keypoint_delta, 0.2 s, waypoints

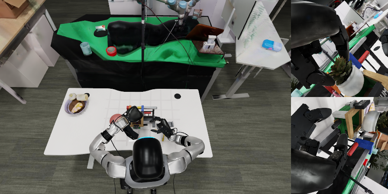R 34 976 438, -96 27 -2, -10 -29 95, 45, tips -9 59 129, -2 115 127, -44 50 62. L -75 904 476, -12 86 50, -95 4 -29, 40, tips -16 -62 127, -16 -113 126, -52 -47 58. Camera 1138, -1 82 57, 100 1 0

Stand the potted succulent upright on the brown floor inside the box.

R500500500501502494500498506t500500500i500500500 L505509502537498512460502488i500500500
